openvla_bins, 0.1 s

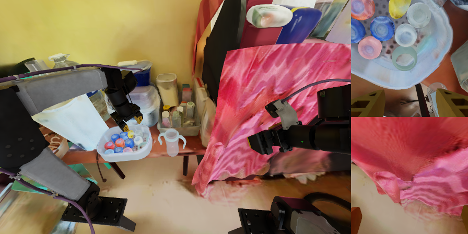R 279 55 405, -28 7 96, 91 -30 29, 93. L -190 36 555, 11 69 72, 71 -56 43, 46. Camera 558, -3 -73 -68

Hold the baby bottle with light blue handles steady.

111 137 129 131 126 127 255 129 137 134 122 120 121 100
